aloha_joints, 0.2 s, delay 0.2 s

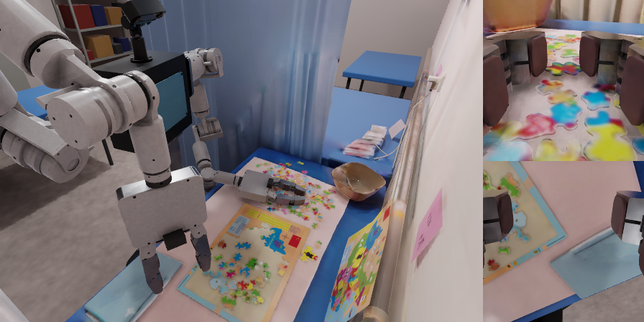R joints 68 70 83 98 -18 56 37, 368 -448 225, 2 -2 -100, -69 -73 0, 101. L joints 80 91 144 65 -93 58 -108, 586 169 20, 99 12 -10, 12 -99 -3, 39. Camera 635 -750 812, -29 77 -56, 94 35 0
[1.397, 1.583, 2.522, 1.130, -1.624, 1.008, -1.890, 0.38, 1.179, 1.230, 1.441, 1.712, -0.321, 0.980, 0.644, 1.00]

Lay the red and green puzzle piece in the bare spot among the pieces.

[1.397, 1.589, 2.522, 1.126, -1.622, 1.008, -1.890, 0.38, 1.186, 1.229, 1.438, 1.723, -0.324, 0.975, 0.646, 1.00]
